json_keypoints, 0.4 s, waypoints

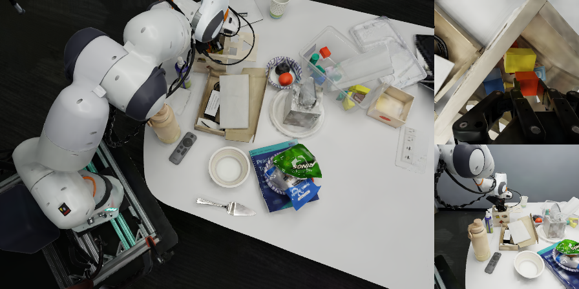R 644 290 88, 0 11 -99, 3 99 11, 28. Camera 280 -306 1076, 15 23 -96, 84 -55 0
{"arm": {"points": [643.9, 276.7, 207.5, 643.1, 266.4, 85.5, 644.8, 314.3, 91.0]}}

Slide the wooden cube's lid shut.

{"arm": {"points": [642.0, 280.1, 186.7, 641.5, 264.2, 63.7, 642.9, 326.8, 71.8]}}
